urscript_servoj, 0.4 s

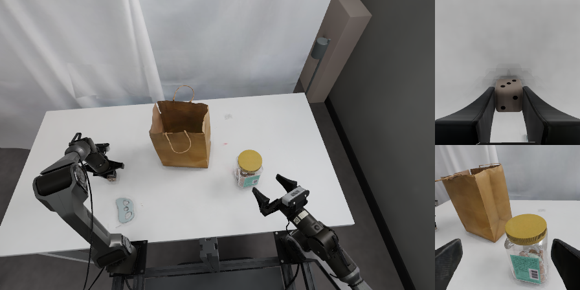R joints 12 6 -2 7 13 4, 163 -200 214, 84 50 -18, 47 -86 -21, 98. L joints 27 113 -66 0 51 20, 321 414 39, -2 -1 -100, 0 -100 1, 29. Camera -110 -29 923, 52 -2 -85, -6 -100 -2
servoj([0.2103, 0.0982, -0.0428, 0.1302, 0.2207, 0.0679]) # right
rq_move(5) # right
servoj([0.4789, 1.9642, -1.1575, 0.0042, 0.8898, 0.3486]) # left
rq_move(181) # left

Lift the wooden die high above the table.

servoj([0.1661, 0.3005, -0.1431, 0.2774, 0.3031, 0.2099]) # right
rq_move(20) # right
servoj([0.4472, 1.7288, -1.0787, -0.0944, 0.9975, 0.3432]) # left
rq_move(255) # left
